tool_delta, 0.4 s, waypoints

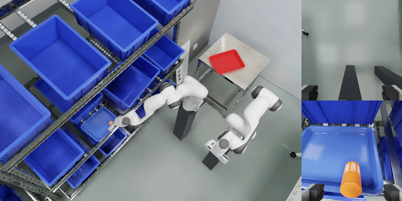R -313 1991 888, -44 83 33, 61 1 79, 77. L 504 1807 537, 1 100 4, -69 -2 72, 78. Camera 2104, 1 87 49, 100 -1 0

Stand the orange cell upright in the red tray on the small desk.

R473494520501513497501
